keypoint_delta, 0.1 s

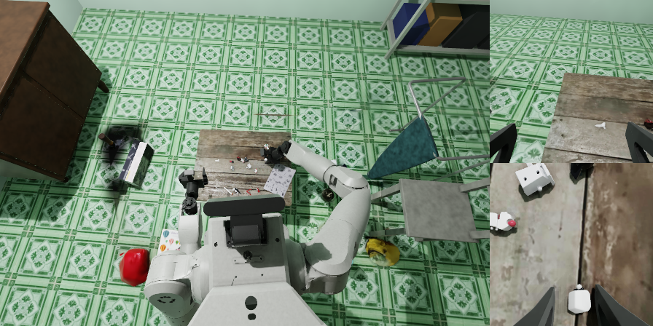R 116 1377 520, -55 84 -3, -3 2 100, 34. L -270 1133 375, -4 35 94, 100 0 5, 89. Camera 1391, -1 94 34, 100 1 0

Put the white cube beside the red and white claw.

R500502500499501507500500498 L500500500496500500505500500
